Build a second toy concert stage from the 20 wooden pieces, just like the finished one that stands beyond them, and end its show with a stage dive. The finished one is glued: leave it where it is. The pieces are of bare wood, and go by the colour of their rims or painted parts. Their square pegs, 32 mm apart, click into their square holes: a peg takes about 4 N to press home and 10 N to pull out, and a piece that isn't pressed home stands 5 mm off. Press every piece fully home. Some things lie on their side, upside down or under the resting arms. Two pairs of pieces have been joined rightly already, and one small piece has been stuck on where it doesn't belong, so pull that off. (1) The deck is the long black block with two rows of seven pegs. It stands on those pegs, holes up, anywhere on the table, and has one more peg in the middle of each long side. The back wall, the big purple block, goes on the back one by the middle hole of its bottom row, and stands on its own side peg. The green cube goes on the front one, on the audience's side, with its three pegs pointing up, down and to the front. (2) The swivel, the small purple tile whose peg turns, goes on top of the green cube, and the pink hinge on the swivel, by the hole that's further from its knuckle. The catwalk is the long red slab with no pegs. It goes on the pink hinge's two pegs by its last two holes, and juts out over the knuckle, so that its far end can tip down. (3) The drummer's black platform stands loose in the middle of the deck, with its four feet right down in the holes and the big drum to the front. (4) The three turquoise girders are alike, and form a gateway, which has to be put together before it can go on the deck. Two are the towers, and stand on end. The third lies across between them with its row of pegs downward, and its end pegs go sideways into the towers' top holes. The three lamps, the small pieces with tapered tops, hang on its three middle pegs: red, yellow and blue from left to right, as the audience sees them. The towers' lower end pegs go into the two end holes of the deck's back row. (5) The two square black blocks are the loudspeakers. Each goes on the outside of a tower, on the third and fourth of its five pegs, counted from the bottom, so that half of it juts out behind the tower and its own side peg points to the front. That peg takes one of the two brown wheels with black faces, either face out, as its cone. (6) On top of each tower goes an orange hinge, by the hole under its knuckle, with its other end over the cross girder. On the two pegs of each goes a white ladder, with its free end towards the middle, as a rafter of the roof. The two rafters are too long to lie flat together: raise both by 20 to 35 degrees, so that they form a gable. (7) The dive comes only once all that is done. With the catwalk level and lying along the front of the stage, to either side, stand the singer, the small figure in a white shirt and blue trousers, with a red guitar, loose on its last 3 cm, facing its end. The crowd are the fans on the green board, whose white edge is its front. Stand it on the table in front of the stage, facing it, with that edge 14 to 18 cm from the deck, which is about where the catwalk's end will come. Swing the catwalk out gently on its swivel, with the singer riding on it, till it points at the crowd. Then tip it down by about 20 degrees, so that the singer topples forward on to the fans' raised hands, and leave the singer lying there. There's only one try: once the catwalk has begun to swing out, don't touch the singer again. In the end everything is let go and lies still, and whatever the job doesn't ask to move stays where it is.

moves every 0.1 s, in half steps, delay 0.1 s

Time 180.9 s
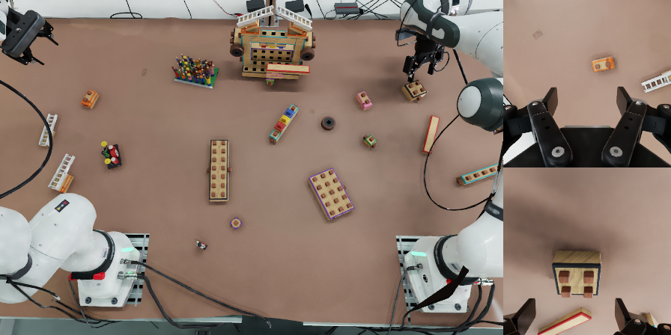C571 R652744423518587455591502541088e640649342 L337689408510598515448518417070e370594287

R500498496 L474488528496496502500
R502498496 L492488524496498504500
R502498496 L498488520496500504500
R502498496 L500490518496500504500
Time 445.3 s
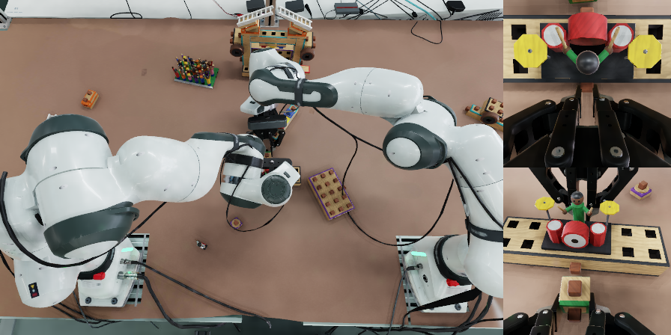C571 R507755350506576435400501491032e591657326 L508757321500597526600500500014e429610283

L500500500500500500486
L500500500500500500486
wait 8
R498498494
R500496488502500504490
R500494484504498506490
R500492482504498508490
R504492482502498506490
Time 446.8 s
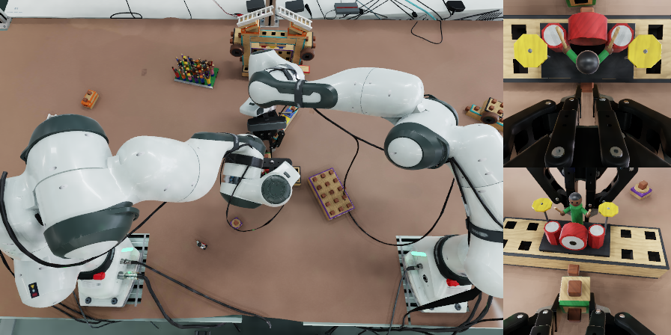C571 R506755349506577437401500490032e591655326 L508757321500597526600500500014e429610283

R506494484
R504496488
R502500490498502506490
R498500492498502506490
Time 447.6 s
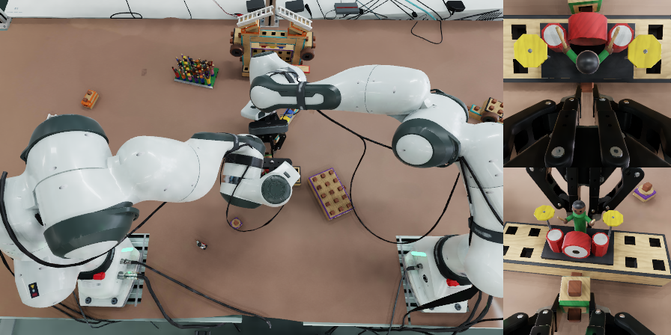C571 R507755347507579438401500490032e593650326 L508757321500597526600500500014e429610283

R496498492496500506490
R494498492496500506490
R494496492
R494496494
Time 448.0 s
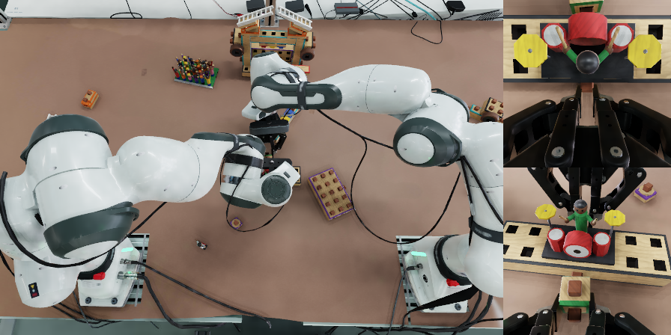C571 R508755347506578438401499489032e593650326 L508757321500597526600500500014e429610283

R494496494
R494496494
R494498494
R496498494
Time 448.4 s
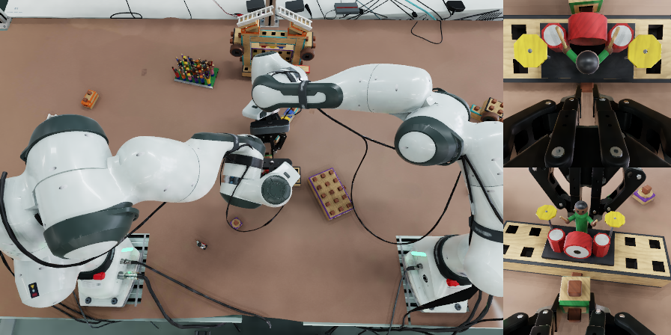C571 R507754347505578438401498489032e594649326 L508757320500597526600500500014e429610283

R496498496
R496498496
R496498496
R496498496
R496498496
R498500496
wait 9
R500500494
R500500492
R502502492
R504504492
R506504492
R508506492
R510508492
R512508492
R514510490
R516512490
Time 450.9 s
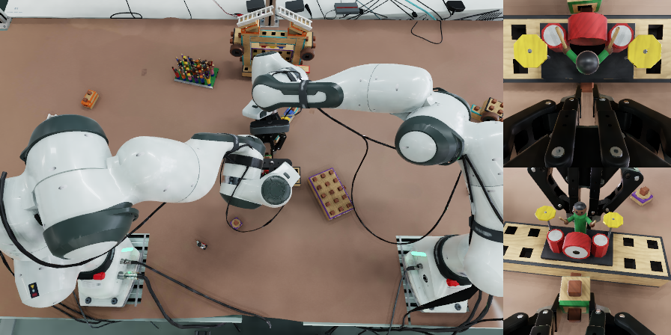C571 R507754347504578437401497490032e594649326 L508757320500597526600500500014e429610283

R518512490
R520514490
R520514490
R520514490
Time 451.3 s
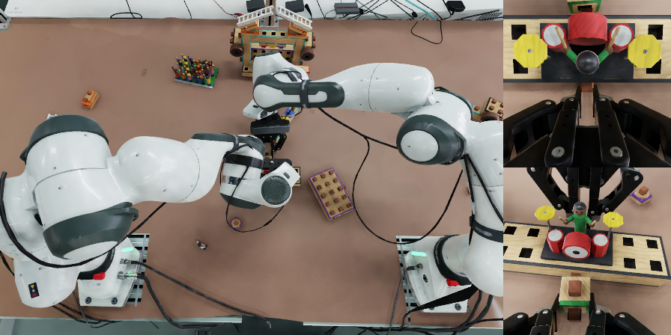C571 R507754347503578437400497491032e594649327 L508757320500597526600500500014e429610283

R520514490
R520512490
R518512490
R518512490
R518512490
R518512490
R518512490
R518512490
R518512490
R518512490
R518512490
R520512492
R520512496
R522514496
R524514496
R524516494
R524516492
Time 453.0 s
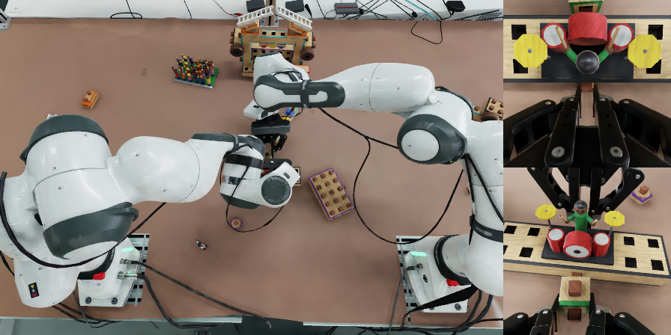C571 R507755347503578437400496491032e595648327 L508757320500597526600500500014e429610283

R522514490
R522512488
R522508492
R522508492
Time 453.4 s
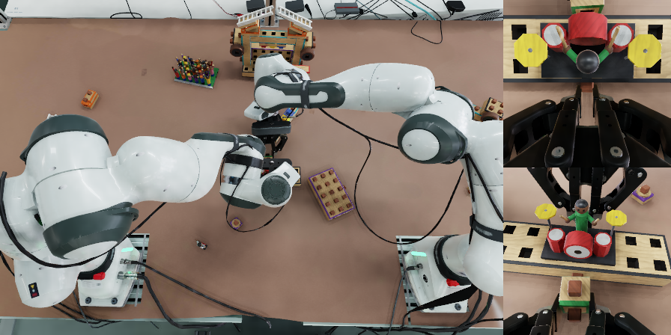C571 R508756346503578437400496491032e595648327 L508757320500597526600500500014e429610283

R522508492
R522508492
R522508492
R522508492
R522508492
R522508492
R522508492
R520508492
R520508492
R520508492
R520508492
R512504492496500496490 L498500500
R502500490492506496490 L498500498
R502502488486510496490 L496500500
R502504484482514498490 L496500502
R502506478482512498490 L496500506
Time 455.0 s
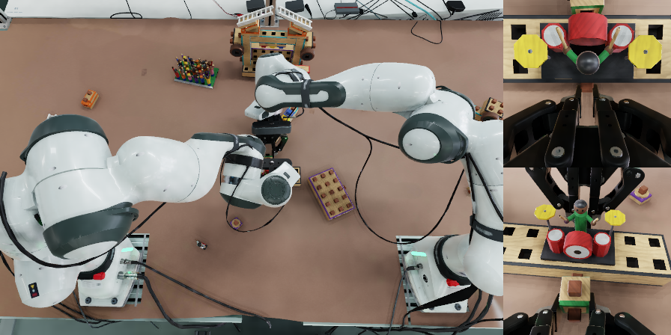C571 R508755346501576435400496495032e596648327 L508757320500597526600500500014e429610283

R500506470484508496490 L494498510
R498506460488504496490 L492498518
R496506450490500496490 L490496522
R496508446490498496490 L490496528500498502490
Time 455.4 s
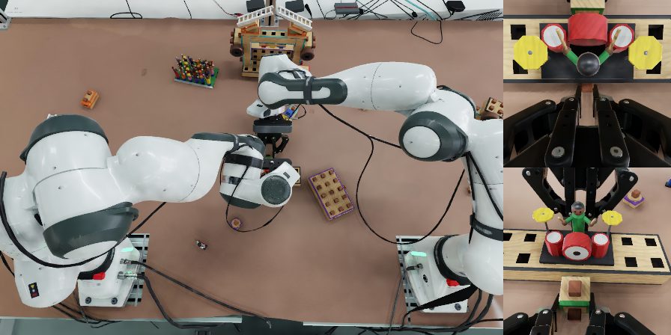C571 R508755345498574432400496498032e596649328 L508757320500597526600500500014e429610283

R497508436490498496490 L488494534
R496508438494498496490 L488494534
R496506438498498496490 L488494534
R498506440496504496490 L488494534
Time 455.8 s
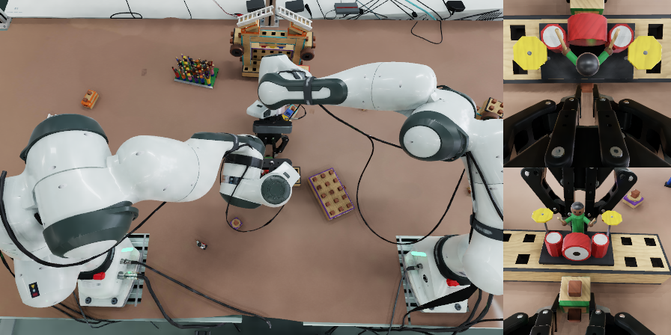C571 R508756345498574433400496499032e597648328 L508757320500597525600500500014e429610283

R500506440494512496490 L488494536
R500506440482508496490 L488494536
R498508438472502496490 L488494536
R496508440472490496490 L488494536
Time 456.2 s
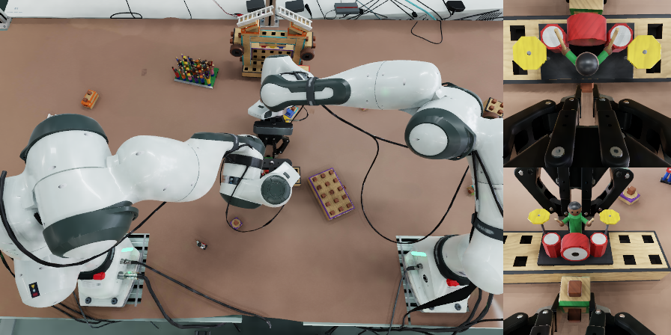C571 R508756345495575434400496503032e598646328 L508757320500597525600500500014e429610283

R494510440474478496490 L488494536
R492508448486476496490 L488494538
R490510456500474496490 L488494540
R494508458510484496490 L488494542
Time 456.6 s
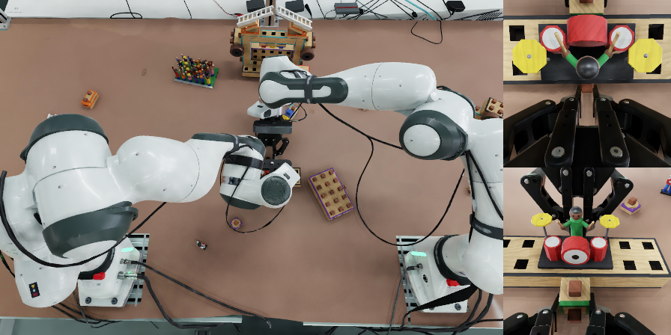C571 R507755343498571429400496499032e597650329 L508757319500597525600500500014e429610283

R498508458514492496490 L488492542
R504510458508502496490 L490492542
R508512456498510496490 L492492540
R506512456492504494490 L492492540
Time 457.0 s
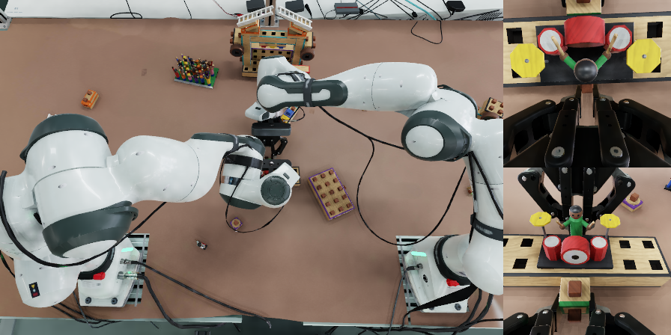C571 R507755343498575433400495498032e597647328 L508757319500597525600500500014e429610283

R506512456484496494490 L492492540
R506510468486496494490 L494494530
R508510482488496496490 L496496520
R508508490488496496490 L498496514
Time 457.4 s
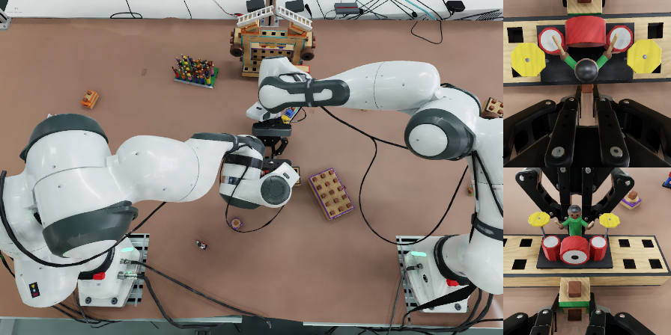C571 R507755343497575434400496500032e598646328 L508757319500597525600500500014e429610283

R508508498490496496490 L498498510502500500490
R508506498490498496490 L498498510
R508506496492498496490 L498498508
R506506496492498496490 L496500508
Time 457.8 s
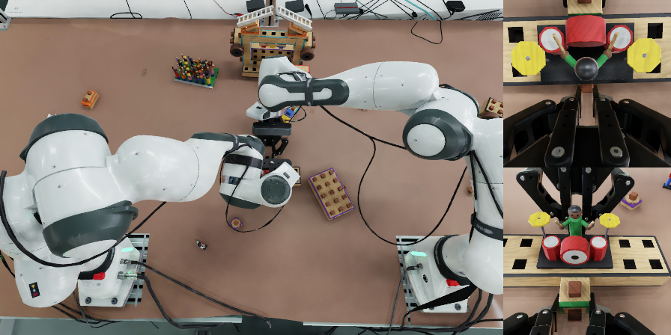C571 R507755343497574433400496500032e597647328 L508757320500597525600500500014e429610283

R506506496494498496490 L496500508
R506506496494498496490 L496500508
R506506496494498498490 L496500508
R506506496494498498490 L496500508
R506506496494498498490 L496500508
R506506496494498498490 L496500508
R506506496494498498490 L496500508
R506506496494498498490 L496500508
R506506496494498498490 L496500508
R506506496494498498490 L496500508
R504504502494498496490 L498500500
R500500506494498496490 L498502494500500500490
R500500510494498496490 L498502492
R500500512494498498490 L498504490
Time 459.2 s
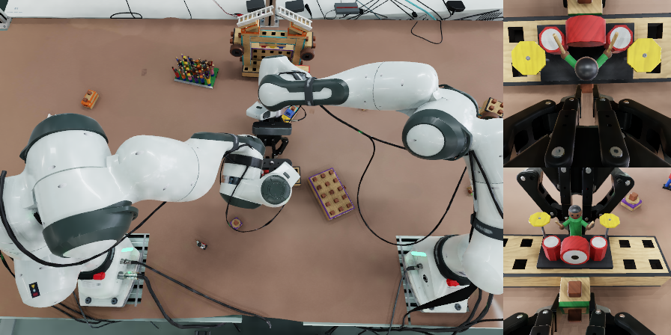C571 R507755343498573432400496499032e597648328 L508757320500597525600500500014e429610283

R500502512 L498504490
R500504512 L498504490
R500504512 L498504490
R500504512 L498504490
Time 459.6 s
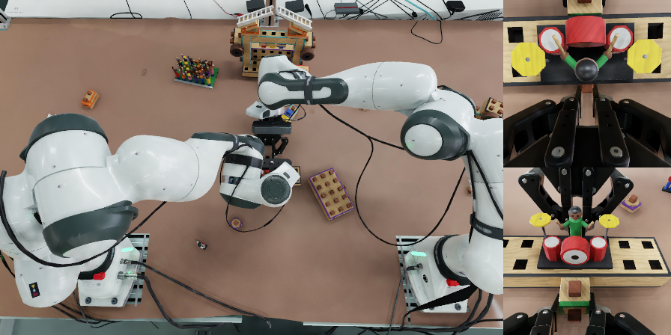C571 R507755343498572431400496499032e597649329 L508757320500597525600500500014e429610283

R500504512 L498504490
R500504514 L498504490
R500506514 L498504492
R500506514 L498504490
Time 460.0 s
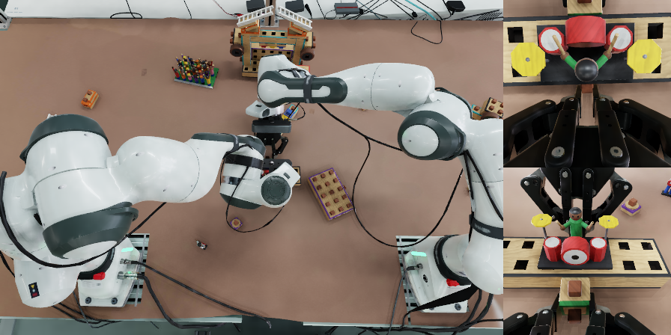C571 R507754343498570429400496499032e597652329 L508757320500597526600500500014e429610283

R502506514506500498490 L500504490
R504504514506500498490 L500502490
R504504512506500498490 L502502490
R504504512506500498490 L502502490
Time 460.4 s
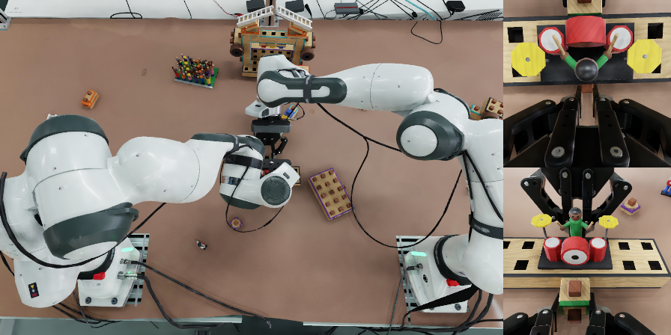C571 R507755343499570429400497499032e596653329 L508757320500597526600500500014e429610283

R504504512 L502502490
R504504512 L502502490
R504504512 L500500490
R502500506504502500519 L498500494498500500514
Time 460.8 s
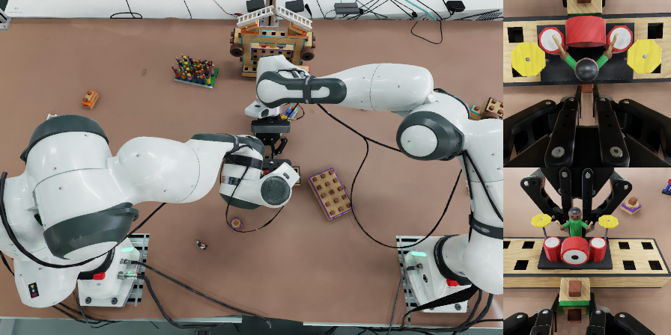C571 R507755343499571429400497498032e596653329 L508757320500597526600500500014e429610283

R500498500504502500519 L496500498498500500509
R500498500504502500519 L496500498498500500509
R500496494502500500513 L496500500
R504494488 L496498506
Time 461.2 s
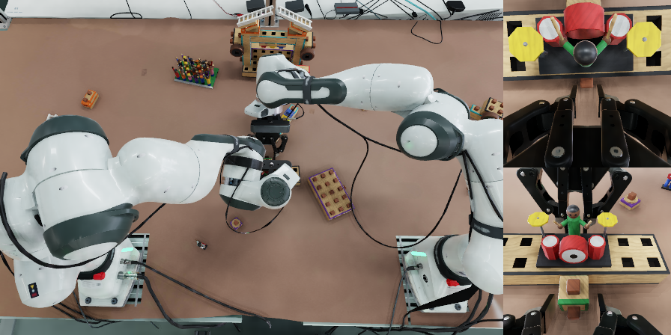C571 R507756345499572431400497499050e596653329 L508758319500597525600500499023e429610283

R504492486 L496498508
R502492484 L496498508
R502492484 L496498508
R502492484 L496498506
R502492484 L498498504
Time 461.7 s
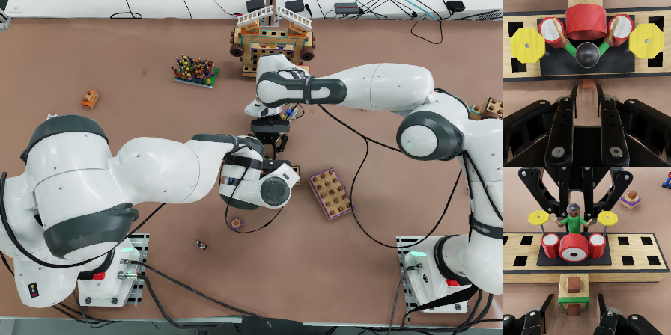C571 R507755345499573431400497499050e596652329 L508758320500597525600500500022e429610283

R502494484
R502494488 L500498496
R500496492 L500498496
R498498496
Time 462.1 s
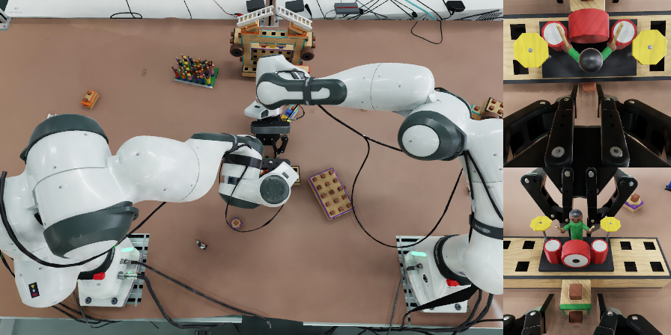C571 R507755343500572431400498497050e596651329 L508758320500597525600500501022e429610283

hold
hold
hold
hold
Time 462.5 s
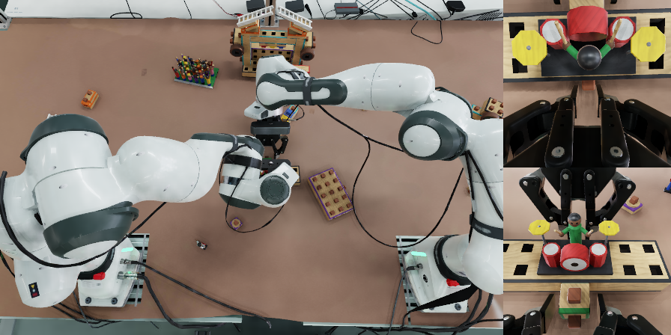C571 R507754343499572431400497498050e596651329 L508758320500597525600500500022e429610283

hold
hold
hold
hold
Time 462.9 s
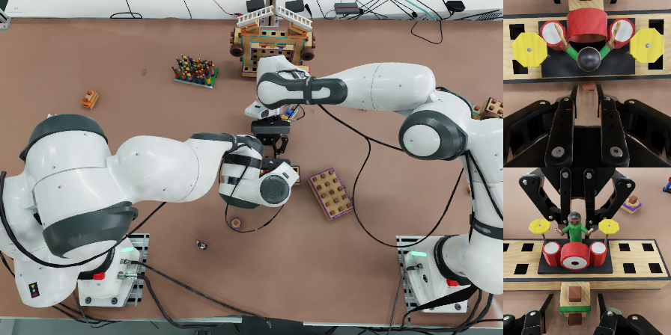C571 R507755343499572430400497499050e597651329 L508757320500597525600500500022e428609283

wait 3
R500500500500500500505 L502470496
R500500500500500500505 L502438492
R500500500500500500505 L498392488
L494354484
L490330482
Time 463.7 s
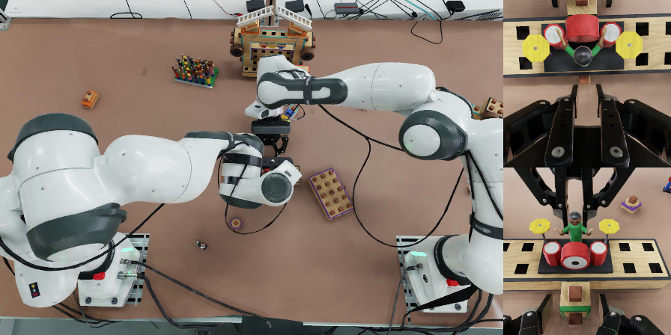C571 R507755343499572430400497499055e597651329 L509747318501597524600499500022e422604280

L488320480
L474326488
L462334496
L424376523500494500500
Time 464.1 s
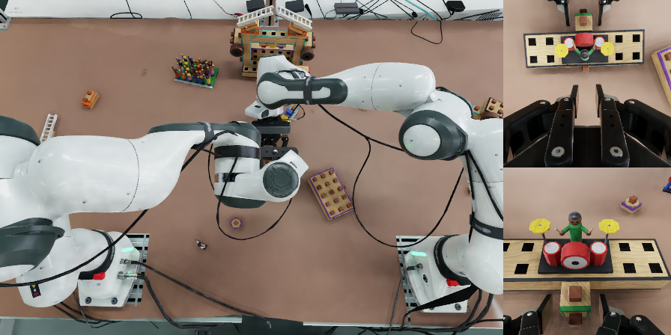C571 R507755343499572430400497499055e597651329 L507719315501597524600500500022e406596274

L390414549498488498500
L361460571496484498500
L347488581496484498500
L343500583496484496500
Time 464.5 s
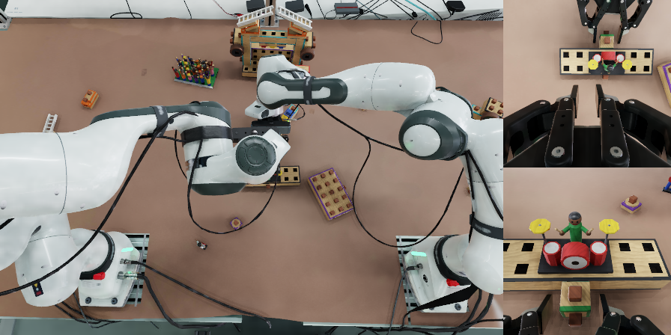C571 R507755343499572430400497499055e597651329 L493708322499597523600499505022e392591270

L351502581496484494500
R498478516 L355500579498482492500
R498454534 L359498579498482492500
R494406526504498502500 L361496579498482492500
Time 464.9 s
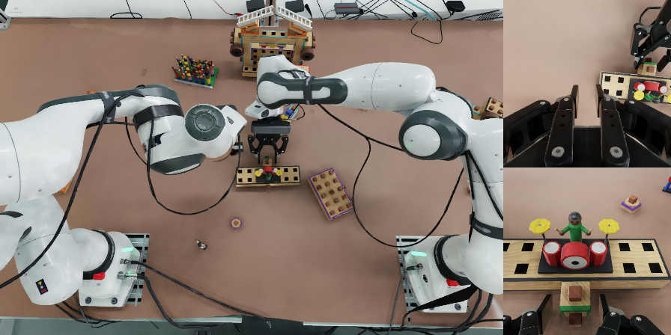C571 R507754344499572431400497499055e597649328 L466710337498598520599499515022e377590266

R490364510506496504500 L361494583498482492500
R474350464522484512500 L359494585498482492500
R467352420536472518500 L359494587500482492500
R461396374550460520500 L359494589500482494500
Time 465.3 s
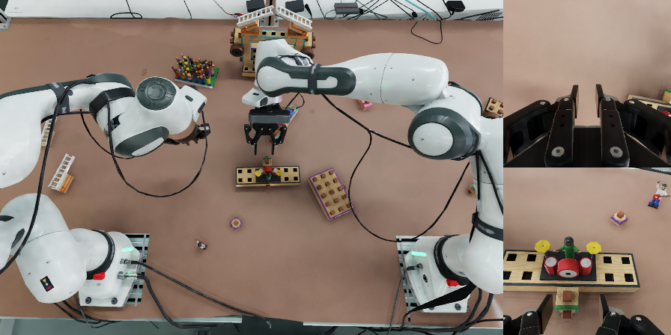C571 R502738345496575434400492496055e598642326 L446710347499599516597497524022e369591263

R465442348560452520500 L359494591502480496500
R471484340566444517500 L357494595502480498500
R471504342566442515500 L355494599502480498500
R465514352566440513500 L353494601504482500500
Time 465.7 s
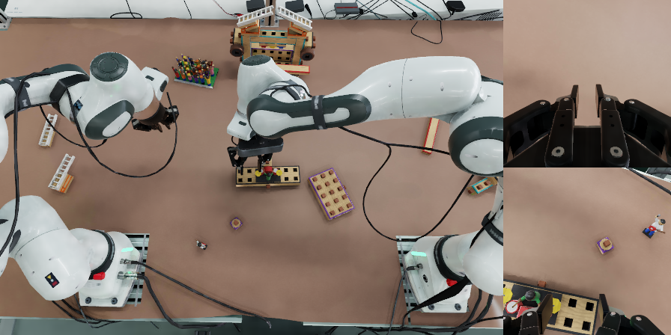C571 R492726322498589455405484473055e599621312 L424711358501599513594494535022e363592261

R455514360564442513500 L351492605504482502500
R451536378560446508500 L349488611502482504500
R449556392556450506500 L345490617502480506500
R459580430540464504500 L343494621500480508500
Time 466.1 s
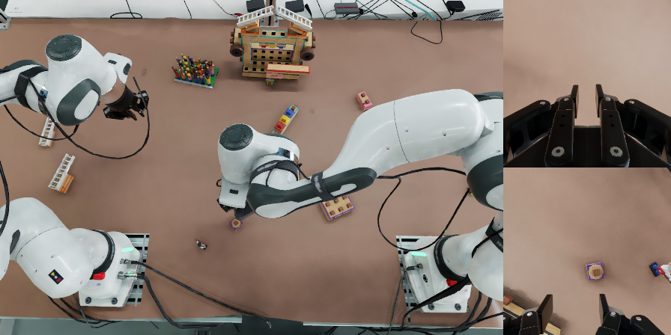C571 R486731298502599484418492443055e595614299 L402711369505599512590491543022e361592262

R464596462526476504500 L341500621498480510500
R470594494514488504500 L341502621496480510500
R470588510508494504500e454552510 L339504623494480510500
R472560514506496502500 L337504623494482512500
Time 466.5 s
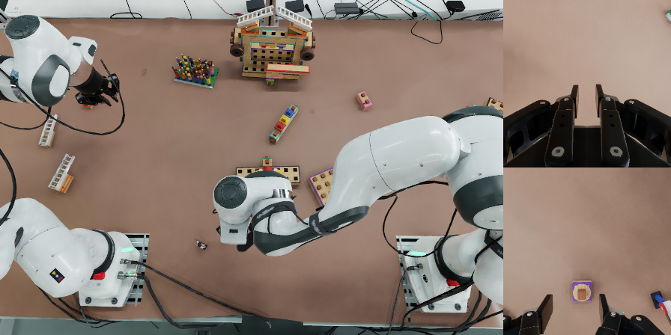C571 R484743289502600497425499433055e588616293 L380711382506599512585489552022e363592268

R472534510506496502500 L333502623494482514500
R468510504506496502500 L335502621494484516500
R466498502506496504500 L335500619492486516500
R466496504506496504500 L349500609492488518500
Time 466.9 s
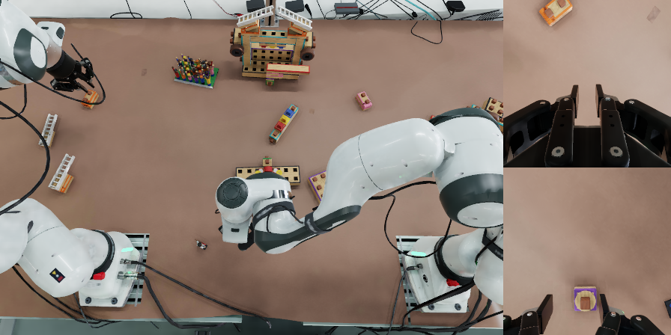C571 R484749290502600497425499434055e586619294 L356711396508599511579487560022e374593284

R468498504506496504500 L361500601492492518500
R472502502504496502500 L385500587492494518500
R480506500 L405500575494496514500
R490508500 L436498557494498512500
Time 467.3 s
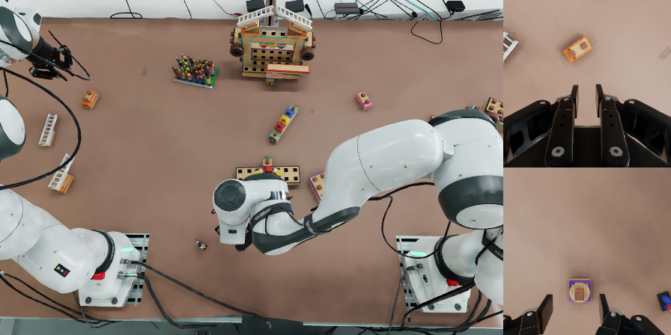C571 R481748290500600499427500432055e585620294 L340712405504599510577491563022e381597298

R498508502 L460496542496500510500
R502502504 L478496532496500508500
R504498502 L488494526498502506500
R504494502 L488494522498502506500
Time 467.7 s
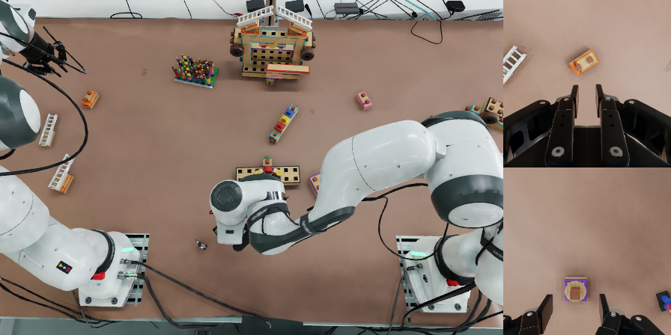C571 R480750290501600499427500432055e584622295 L335713409502600509576493564022e383600304

R504494500 L486494522498500506500
R504496500 L486494520498500506500
R504496498 L490498516498500506500
R504496498 L494502510
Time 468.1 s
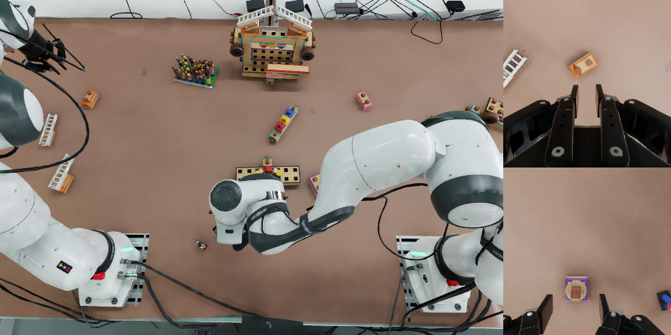C571 R480750290501600499427500432055e584622295 L334711411501600508577494564022e384601305

R504496498 L496502504
R504496498
R504496498 L500498496
R504496498 L502496496
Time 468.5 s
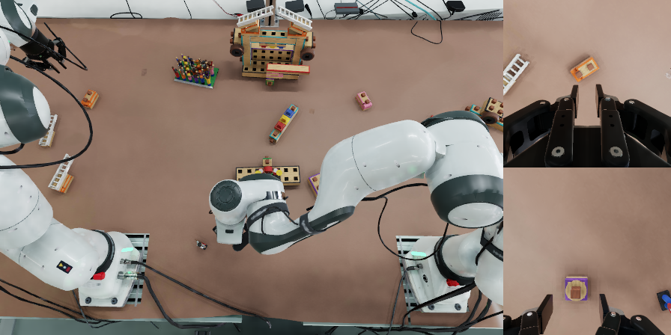C571 R480750290501600499427500432055e584622295 L334712412499600507577496563022e385602307

R504496500 L502496496
R504496500 L502496496
R504496502 L504496496
R504496502 L504496496
R504496502 L504496496
R504496502 L504496496
R504498500 L504496496
R504500500 L504498496
R506502500 L502500494
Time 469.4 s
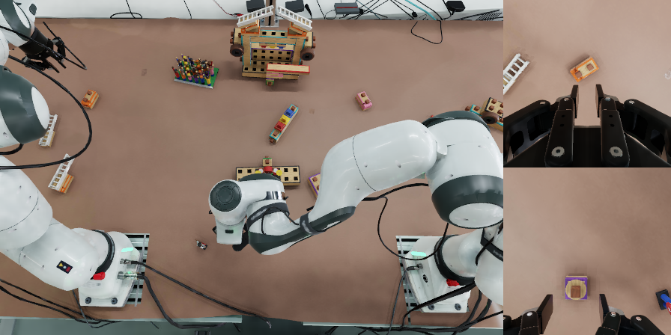C571 R480749290501600499427500432055e584621295 L334711412500600508577495564022e385602307

R504502500 L502502494
L500504494
L500504496
hold
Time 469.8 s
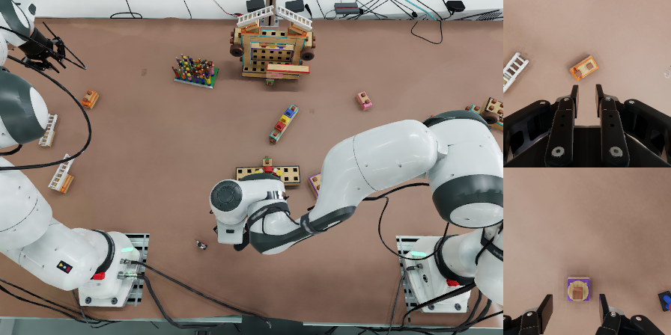C571 R481749290501600499427500432055e584621295 L334712412500600508577495564022e384602306

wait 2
R498516500
R500534500
R498548502
R496560504
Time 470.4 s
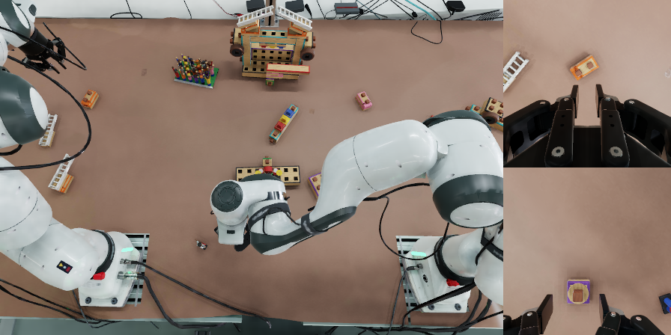C571 R481750290502600499427501432055e584621295 L334712412500600507577495564022e384602306

R490560506
R486560504
R482548502
R482536500
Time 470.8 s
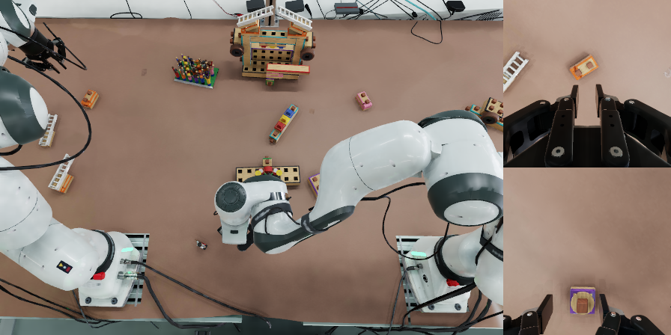C571 R483755290502600498427500431055e584623296 L334712412500600508577495564022e384601306

R480526502
R480522502
R480520502
R480522502
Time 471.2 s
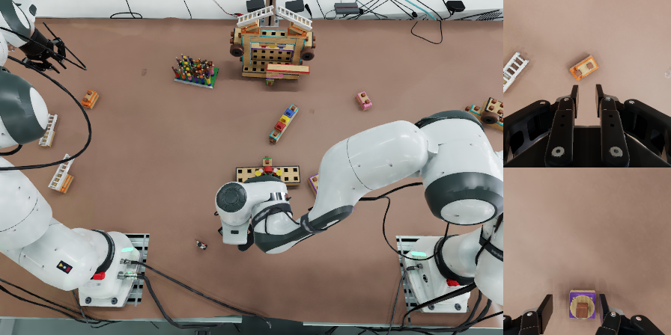C571 R483756290502600498427500431055e583624296 L334712412500600508577495564023e384601306

R480520502
R482518502
R486512502
R490504502
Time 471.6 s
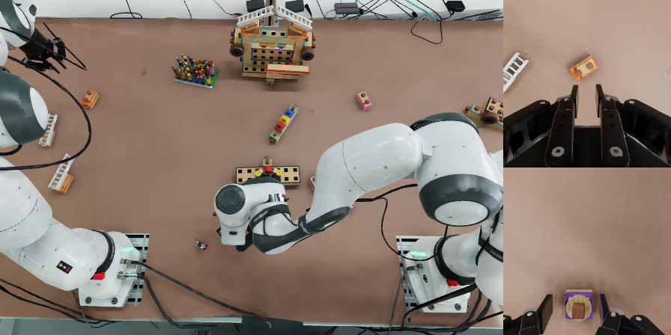C571 R481759290501600499427500432055e581626296 L334712412500600508577495564023e384601306

R496498502
R500494502
R504494500
R506496500
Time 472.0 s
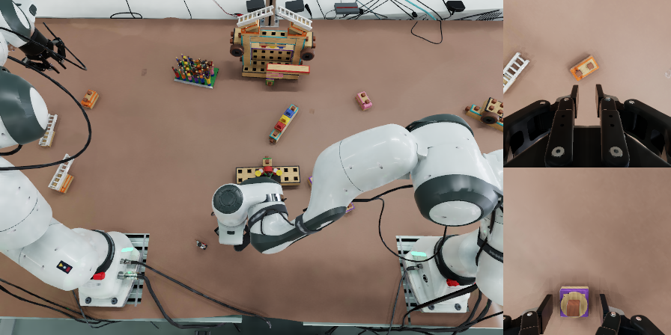C571 R480760291501600499427500432055e580627296 L334712412500600508577495564023e384601306

R506496500
R506496500
R506496500
R506496500
R506496500
R506496500
R506496500502500500460
R506496498502500500460
R506496498502500500460
